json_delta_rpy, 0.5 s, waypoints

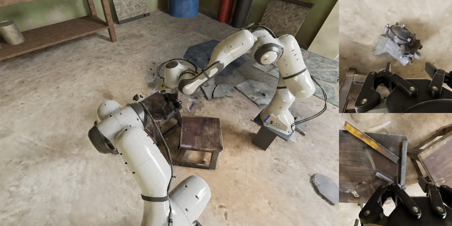R 500 -3 333, -1 -2 -100, -100 -7 2, 59. L 680 332 178, 25 -9 -96, 91 35 21, 89. Camera -89 596 1214, 48 -47 -74, -69 -72 0

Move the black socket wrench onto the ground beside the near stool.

{"right": {"position": {"x": 2.8, "y": 1.1, "z": -47.3}, "rotation": {"roll": 0.8, "pitch": -0.7, "yaw": -0.1}, "grip": 0.54}, "left": {"position": {"x": -0.3, "y": 0.1, "z": 0.0}, "rotation": {"roll": 0.0, "pitch": 0.1, "yaw": 0.1}}}
